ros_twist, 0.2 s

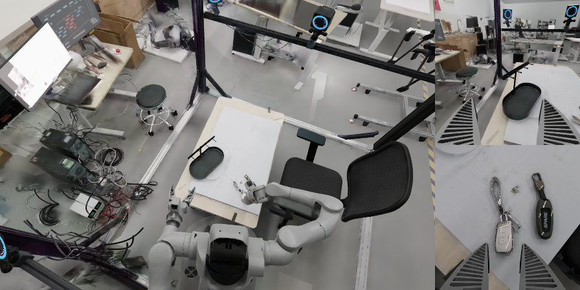R 367 -145 49, 20 9 -98, 44 -90 1, 60. L 337 249 256, 93 -3 -37, -3 -100 0, 119. Camera -101 41 1500, 51 3 -86, 8 -100 2

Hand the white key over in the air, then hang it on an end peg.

right_twist: {linear: {x: -0.005, y: 0.003, z: -0.081}, angular: {x: 0.00, y: 0.02, z: 0.00}}
right_gripper: {position: 0.060}
left_twist: {linear: {x: 0.000, y: 0.000, z: 0.000}, angular: {x: 0.00, y: 0.00, z: 0.00}}
left_gripper: {position: 0.119}
